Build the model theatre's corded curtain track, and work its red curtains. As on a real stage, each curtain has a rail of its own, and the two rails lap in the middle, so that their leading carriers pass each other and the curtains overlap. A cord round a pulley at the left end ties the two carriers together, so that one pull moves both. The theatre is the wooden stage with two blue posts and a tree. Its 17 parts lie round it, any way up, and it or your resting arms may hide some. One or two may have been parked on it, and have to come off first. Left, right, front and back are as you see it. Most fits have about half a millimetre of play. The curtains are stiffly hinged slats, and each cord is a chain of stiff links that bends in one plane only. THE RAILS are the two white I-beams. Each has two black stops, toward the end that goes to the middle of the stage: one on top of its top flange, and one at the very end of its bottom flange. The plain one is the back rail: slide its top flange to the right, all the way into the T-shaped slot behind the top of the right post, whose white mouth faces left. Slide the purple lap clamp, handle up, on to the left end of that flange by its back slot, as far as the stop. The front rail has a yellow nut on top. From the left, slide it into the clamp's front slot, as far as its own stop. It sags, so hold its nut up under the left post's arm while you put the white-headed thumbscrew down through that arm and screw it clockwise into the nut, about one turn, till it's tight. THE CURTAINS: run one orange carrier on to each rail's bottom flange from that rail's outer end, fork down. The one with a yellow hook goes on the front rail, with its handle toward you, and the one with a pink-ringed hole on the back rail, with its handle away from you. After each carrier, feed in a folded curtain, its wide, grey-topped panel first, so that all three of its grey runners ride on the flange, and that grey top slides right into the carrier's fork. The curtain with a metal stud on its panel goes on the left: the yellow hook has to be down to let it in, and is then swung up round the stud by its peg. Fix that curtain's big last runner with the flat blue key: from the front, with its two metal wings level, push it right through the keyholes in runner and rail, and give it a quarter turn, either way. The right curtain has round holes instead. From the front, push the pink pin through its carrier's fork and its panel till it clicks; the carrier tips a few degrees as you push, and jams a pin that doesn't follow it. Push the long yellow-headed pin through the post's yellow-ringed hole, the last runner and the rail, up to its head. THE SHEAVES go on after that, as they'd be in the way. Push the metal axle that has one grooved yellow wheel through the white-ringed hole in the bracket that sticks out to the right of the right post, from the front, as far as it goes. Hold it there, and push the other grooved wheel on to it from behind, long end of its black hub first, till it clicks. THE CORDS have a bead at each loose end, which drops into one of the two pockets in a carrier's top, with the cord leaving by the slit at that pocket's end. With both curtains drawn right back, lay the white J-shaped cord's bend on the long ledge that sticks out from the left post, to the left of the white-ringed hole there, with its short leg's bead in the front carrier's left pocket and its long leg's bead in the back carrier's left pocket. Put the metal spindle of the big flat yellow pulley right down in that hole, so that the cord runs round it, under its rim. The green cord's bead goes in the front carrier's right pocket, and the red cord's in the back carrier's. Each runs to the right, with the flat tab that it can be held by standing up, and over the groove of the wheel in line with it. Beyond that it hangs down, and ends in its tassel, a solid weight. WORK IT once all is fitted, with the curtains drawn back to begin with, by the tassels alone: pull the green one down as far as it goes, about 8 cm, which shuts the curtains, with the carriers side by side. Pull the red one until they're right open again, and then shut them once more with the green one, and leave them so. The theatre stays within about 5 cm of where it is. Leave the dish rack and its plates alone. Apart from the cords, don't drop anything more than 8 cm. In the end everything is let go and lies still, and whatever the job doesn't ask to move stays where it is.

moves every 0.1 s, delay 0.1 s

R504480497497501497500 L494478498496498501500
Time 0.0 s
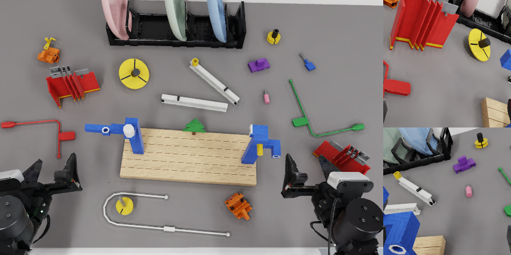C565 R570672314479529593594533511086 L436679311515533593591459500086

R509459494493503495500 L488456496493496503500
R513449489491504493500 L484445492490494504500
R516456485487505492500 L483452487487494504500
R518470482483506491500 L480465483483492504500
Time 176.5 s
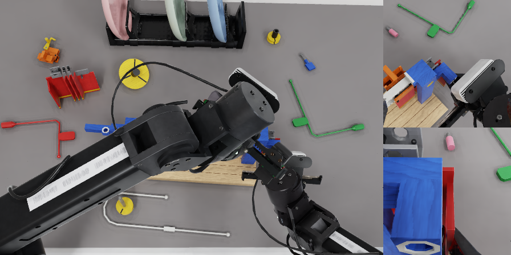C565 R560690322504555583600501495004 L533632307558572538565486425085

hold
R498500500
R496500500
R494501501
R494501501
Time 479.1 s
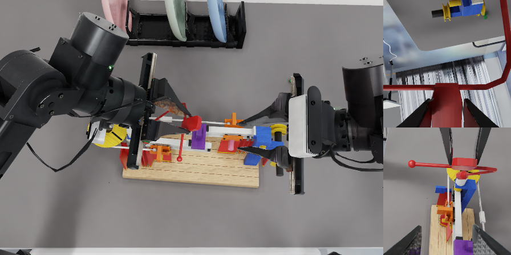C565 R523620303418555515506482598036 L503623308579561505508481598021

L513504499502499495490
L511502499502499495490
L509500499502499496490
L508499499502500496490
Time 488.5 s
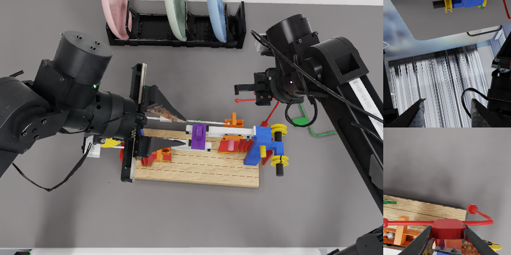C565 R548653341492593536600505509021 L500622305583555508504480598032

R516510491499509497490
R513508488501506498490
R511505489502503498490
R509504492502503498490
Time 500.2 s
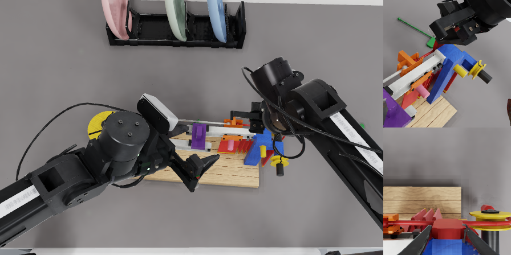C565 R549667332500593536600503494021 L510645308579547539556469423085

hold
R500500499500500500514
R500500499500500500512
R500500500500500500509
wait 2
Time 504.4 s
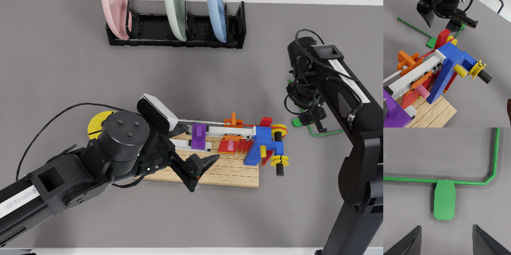C565 R583696350524596510527503404036 L510645308579547539556469423085

R504509501499503499500
R504509501498503499500
R503506500499503499500
R503504499
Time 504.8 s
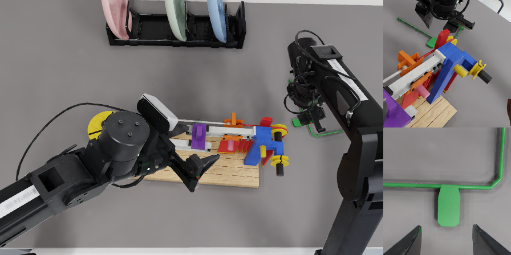C565 R584698351525596509524503403036 L510645308579547539556469423085

R502501499
R502501498
R502501498
R502501498
R502501499
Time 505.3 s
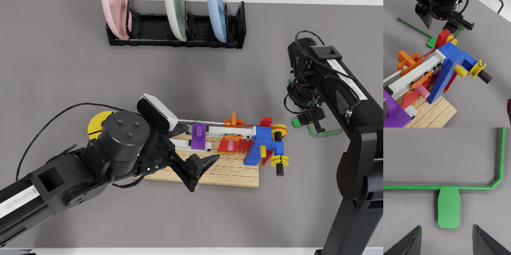C565 R584699351525596509523503403036 L510645308579547539556469423085

hold
hold
hold
R503510500
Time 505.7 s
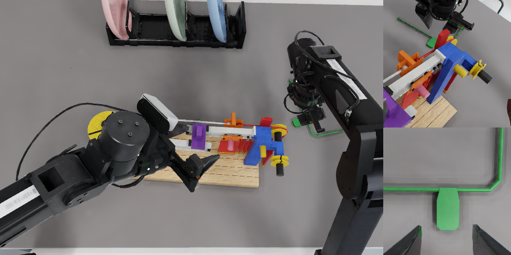C565 R585699351526596509523503403036 L510645308579547539556469423085

R505519501499500498500
R505522501
R502513501
R502510502
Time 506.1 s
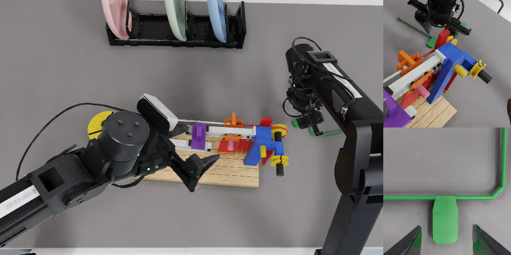C565 R586705351527596507522501402036 L510645308579547539556469423085

R503511501
R504512500
R503509500
R502508500
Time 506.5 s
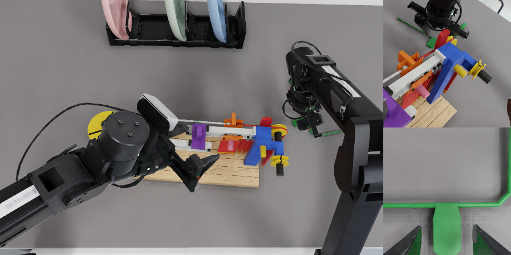C565 R587708352527596507521501402036 L510645308579547539556469423085

R502509500
R502510500
R502509500
R501506499
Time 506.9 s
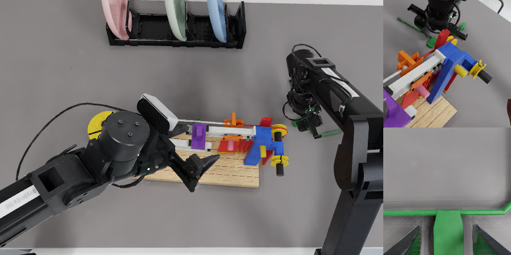C565 R588710352528596508521502402036 L510645308579547539556469423085

R500503499
R500502499
R500502499
R500502499
R500502499
hold
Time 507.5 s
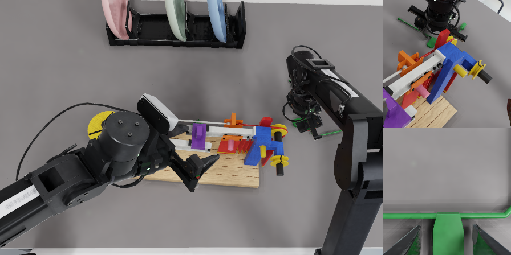C565 R588711352528596508522501402036 L510645308579547539556469423085

hold
R499501500500500500464
R499500500500500500464
R499500500500500500478
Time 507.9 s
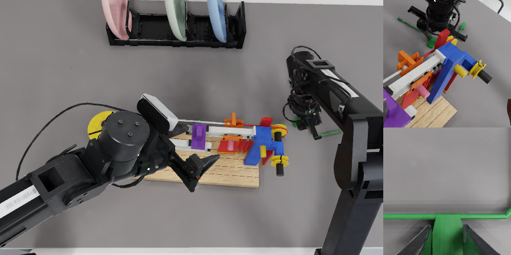C565 R588711352528596508522501402022 L510645308579547539556469423085

R499500500500500500480
R499500500500500500480
R500500500500500500480
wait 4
R500489499
R500478499
R500468500
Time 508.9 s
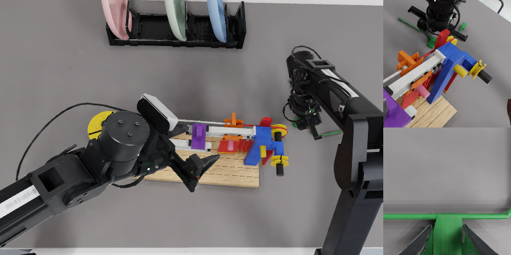C565 R588710351528596507522501402021 L510645308579547539556469423085

R500465501
R500478500
R500491499
R500497499
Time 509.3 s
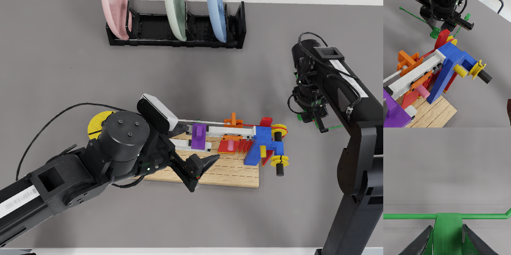C565 R588701352527596508522501402021 L510645308579547539556469423085

R500497501
R501497501
R501497501
R500497501
R500498501
R500498501
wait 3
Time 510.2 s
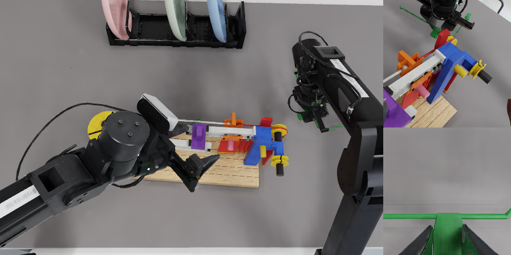C565 R588701352527596508522501402021 L510645308579547539556469423085

hold
R491489504501494500490 L498505496504504504489
R481478508502487501490 L498511491508507508489
R480477508502487501490 L498512490508507509494
R479477506502486501490 L497512489509508509488
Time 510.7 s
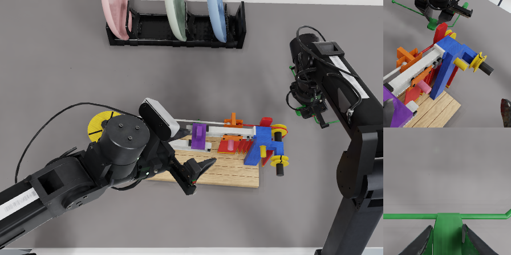C565 R585695354526596512530504405021 L510647306578549537553477419075

R477477505501485501490 L496513489510509510488
R481478505502487501490 L497512490509508509493
R480477504502487501490 L496512490509509509487
R477475502502485501490 L495513489509510510488
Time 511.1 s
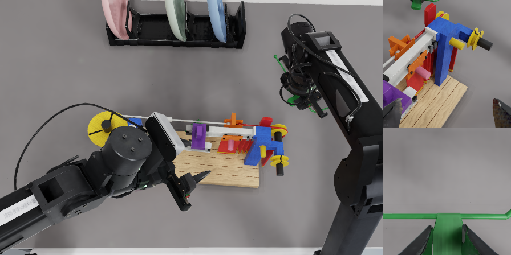C565 R577686356523595519546506411021 L508651302577554535546492412061

R479478502502486501490 L496512490508509509493
R480477501502486501490 L496512491509509508487
R477475500502485501490 L496512490510510509488
R481478499503487501490 L497510492509508508494
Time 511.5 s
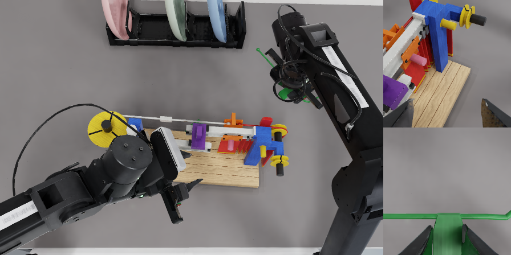C565 R569677357518595525561509422021 L507655298575558532536506407044

R480478497503486501490 L498509493510509508487
R476477495503483501490 L498510494512510508487
R481482497502486501490 L499507496510508506493
R479482495502485501490 L501505499512507506492
